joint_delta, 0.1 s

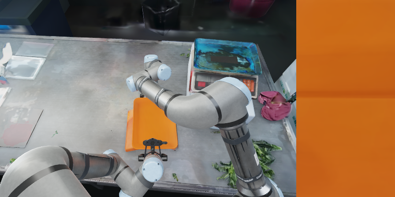R joints -57 -137 -70 -88 104 -152, 576 -13 12, -48 -1 -88, -2 100 0, 49. L joints -132 -106 -144 -1 108 -41, 285 -22 14, 44 1 -90, 2 -100 0, 48. Camera 2 -32 956, 56 4 -83, 3 -100 -3

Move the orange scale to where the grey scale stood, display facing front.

R501508487506500501499 L504502500499499504501
